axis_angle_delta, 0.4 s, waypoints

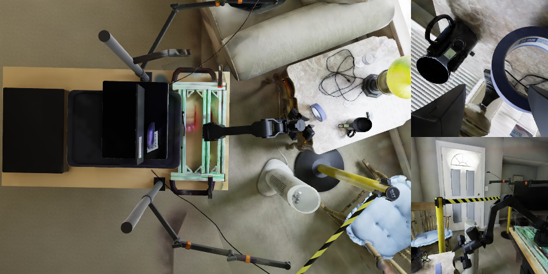R 542 62 124, 86 12 -49, -42 71 -57, 44. Camera -54 10 1998, 2 -2 -100, 100 2 2

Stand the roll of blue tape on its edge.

position: -0.2 0.0 0.2; gripper: 4.4
